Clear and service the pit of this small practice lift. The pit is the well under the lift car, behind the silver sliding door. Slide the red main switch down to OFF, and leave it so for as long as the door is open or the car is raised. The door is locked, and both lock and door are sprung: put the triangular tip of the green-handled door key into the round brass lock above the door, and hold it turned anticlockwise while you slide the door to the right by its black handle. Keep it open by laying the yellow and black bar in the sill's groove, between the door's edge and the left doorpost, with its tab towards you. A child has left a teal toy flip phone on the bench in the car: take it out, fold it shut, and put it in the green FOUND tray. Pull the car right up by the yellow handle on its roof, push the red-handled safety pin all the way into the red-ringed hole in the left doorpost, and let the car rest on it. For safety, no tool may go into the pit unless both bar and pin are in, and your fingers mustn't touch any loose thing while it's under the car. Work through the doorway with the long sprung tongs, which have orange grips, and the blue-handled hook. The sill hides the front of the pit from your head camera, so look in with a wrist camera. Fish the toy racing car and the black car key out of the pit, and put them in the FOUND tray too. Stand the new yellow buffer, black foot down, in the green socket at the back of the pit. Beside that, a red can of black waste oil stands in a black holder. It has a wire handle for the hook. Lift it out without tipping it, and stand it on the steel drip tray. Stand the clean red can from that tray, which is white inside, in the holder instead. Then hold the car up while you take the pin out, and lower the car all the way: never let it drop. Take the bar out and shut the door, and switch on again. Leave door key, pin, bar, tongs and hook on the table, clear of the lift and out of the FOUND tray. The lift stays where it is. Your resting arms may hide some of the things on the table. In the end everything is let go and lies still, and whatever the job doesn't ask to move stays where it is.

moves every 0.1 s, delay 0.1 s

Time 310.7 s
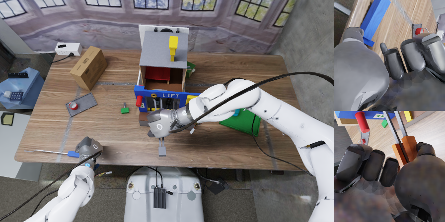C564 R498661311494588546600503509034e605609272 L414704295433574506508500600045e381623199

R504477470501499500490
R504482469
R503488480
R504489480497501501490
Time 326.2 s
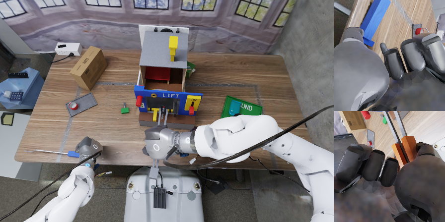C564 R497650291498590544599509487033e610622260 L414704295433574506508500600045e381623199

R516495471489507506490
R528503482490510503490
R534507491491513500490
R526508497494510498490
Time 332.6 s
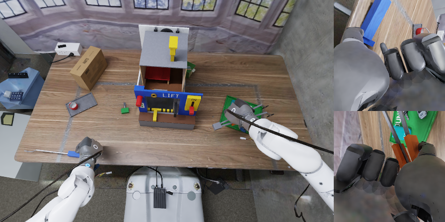C564 R581674326556579526537503407040e624624215 L414704295433574505508500600045e382624197

R519520470503504492500
R519521470502504491500
R516526473500506492500
R514530476500508494500
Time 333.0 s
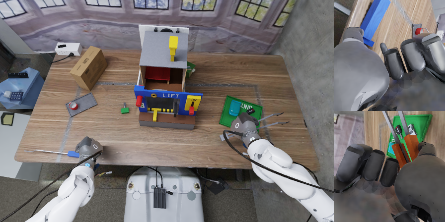C564 R590680317569568526532504405040e623626202 L414704295433574506508500600045e382624197

R512532478499508494500
R511535479498509495500
R511536484498509496500
R509534487498508496500
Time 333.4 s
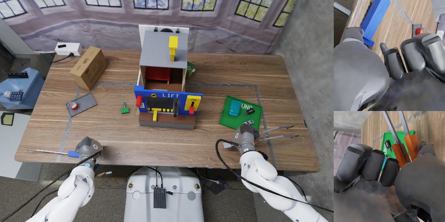C564 R597692309577561517520502402040e620631198 L414704295433574505508500600045e382624197

R507532490499506497500 L495505501
R504529493499504498500 L491510501
R503522495499503499500e488515496 L490510500e502502495
R500513498e490511497 L490510500
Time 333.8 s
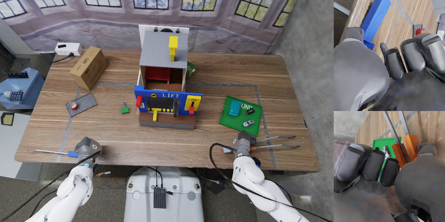C564 R600704306581558510512500401040e615637197 L412706296433574506509500600045e382624196

R499508500 L490510500
R499505500 L490510500
R500504500 L492508500
R500503501 L494506500
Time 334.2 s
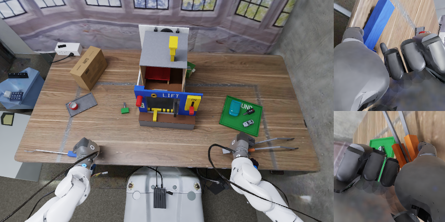C564 R600707305581558509511500401040e613640196 L409710296433574506509500600045e383624195

R500502501 L497504499
L497504499
L496505500
Re495505497 L495506500
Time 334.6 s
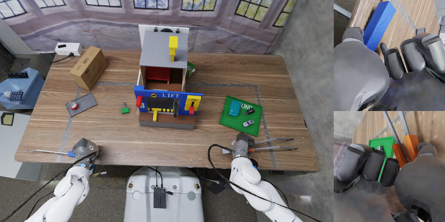C564 R600708305581558509511500401040e613640196 L407712296432573506509500600045e383624195

Re494505496 L496505500
L498503499
hold
hold
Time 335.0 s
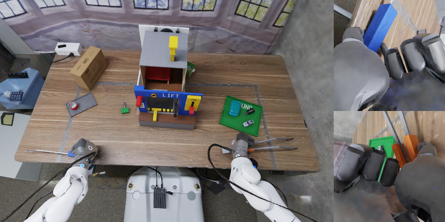C564 R600708306581558509511500401040e612641195 L406713296432573506508500600045e383624195

hold
hold
hold
hold
R500500500500500500523 L500501500500500500462
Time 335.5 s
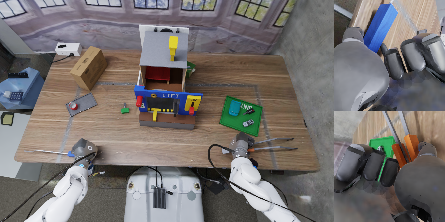C564 R600708305581558509511500401040e612641195 L406713296432574506508500600045e383624195

R500500500500500500523 L500501500500500500462
R499500500500500500511 L500500500500500500489
L500500500500500500491
L500500500500500500491
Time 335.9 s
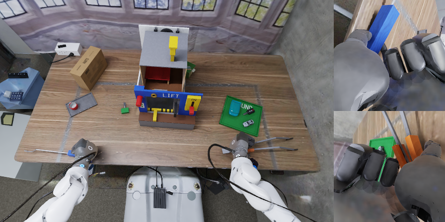C564 R600708306581557509511500401061e611641195 L406713296433574506508500600020e383624195

L500500500500500500491
hold
R490493498
R480486497
R473482499 L504488499500501500490
R472481500 L507475498499502499490
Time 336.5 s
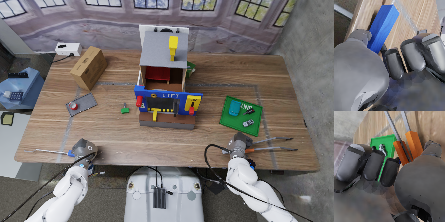C564 R596704304582557508510499401061e610643195 L406713296433574505508500600020e383623195

R483488501 L516469499498505498490
R493495502e490509496 L522469498498508498490
Re489508493 L525472496498508498490e497488493
L527475495497509497490e499493492
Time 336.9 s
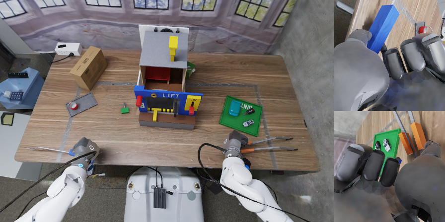C564 R590700304581557509511500401061e608646196 L413703294436576507516504599020e379616195

L529477495496509496490
L529476497496510496490
Re491506494 L521481499498508498490
Re489508493 L520480500498508498490e500500498
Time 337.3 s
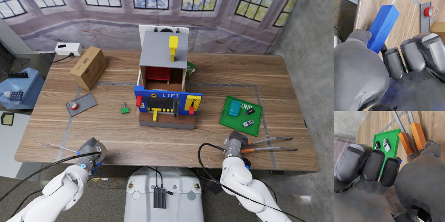C564 R590700304581557509511500401061e606647195 L425695291441580509528510595020e379613194

L526480497496510497490e500502499
L528474500497511496490
L516481503499507498490
Re489507494 L515480503499507498490
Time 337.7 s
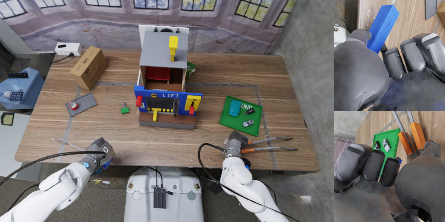C564 R590700304581558509511500401061e604648194 L435689288447584511541514590020e378612195

Re487508493 L523478499496510496490
L525474502497512497490
L523474503498512497490e498500517
L525474500497512496490e499502518
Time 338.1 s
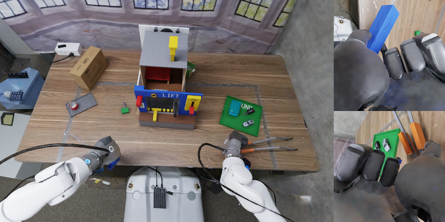C564 R590700304581558509511500401061e601650192 L444681286454588512554517582020e377609200

Re488507494 L523477501498511496490
Re487508494 L523480498499512497490
L526483492498512496490
L524486491498511497490e500501515
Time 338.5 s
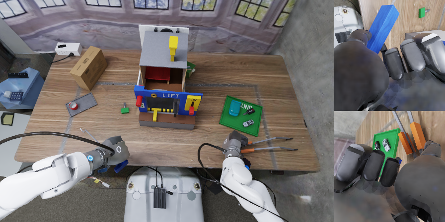C564 R590701304581558509511500401061e599651191 L455674283463592514568517571020e376608207

L525487490498513496490e500504516
Re488506495 L529487488498514495490
Re486507494 L522489491499511496490
L520486492499513496490
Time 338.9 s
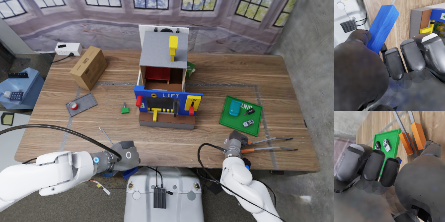C564 R590700304581557509511500401061e597652190 L466668278472595516581515557020e376607214

L524482491498517495490e499487526
L521478498500519495490e500480530
L517475504501519494490
Re487506495 L513476509501518495490
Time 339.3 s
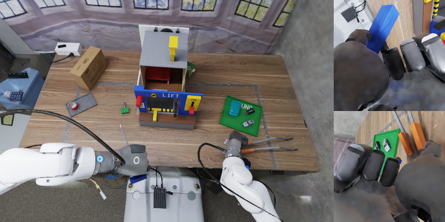C564 R590700304581558509511500401061e596653190 L476661274485597519594508534020e376602223

Re486507495 L510479511501516496490e506527538
L510483508500513496490e508539530
L512484510501511495490
L509488510501510496490
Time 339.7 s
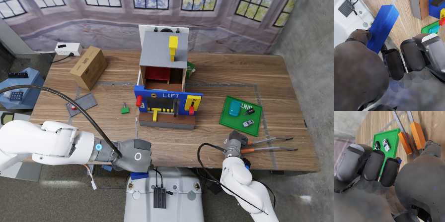C564 R590701304581558509511500401061e593654189 L480654276494598521599502515020e378607235

L508489509500509497490e513522524
Re488505496 L506491507500507497490e512518520
Re487505496 L504494505501504498490
L502496505500503499490
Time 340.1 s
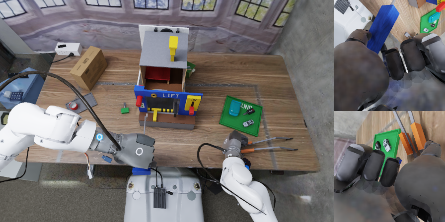C564 R590700304581557509511500401061e591655188 L483650279501598521600498504020e382614244

L503495505500504499490
L504495506500504498490
L504495505500505498490
Re489504497 L503496505500504499490
